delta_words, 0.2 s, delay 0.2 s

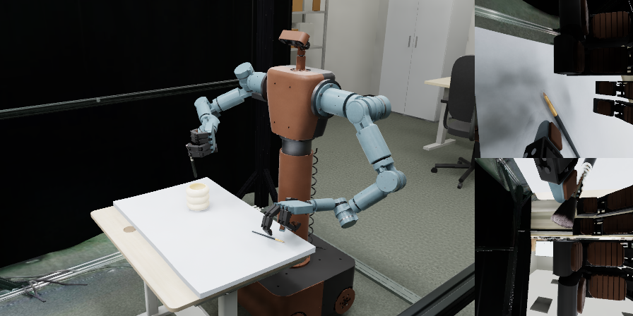R -210 643 1845, -97 24 -4, 4 31 95, 12, tips -72 -81 101, -72 -106 108, -46 -109 102, -14 -81 61, 5 -92 53. L 152 837 1492, -14 97 -19, -66 -23 -71, 65, tips -75 71 111, -85 145 115, -63 160 113, -12 82 59, 8 92 53. Camera 884, 0 34 94, 100 0 0

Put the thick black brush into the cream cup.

R right 6 down 23 near 9 tipaway 0 close 4t500500501i500499500m500500500r500500500l500500500 L left 3 down 4 near 1 close 10t500502499i502495500m502495500r500500500l500500500
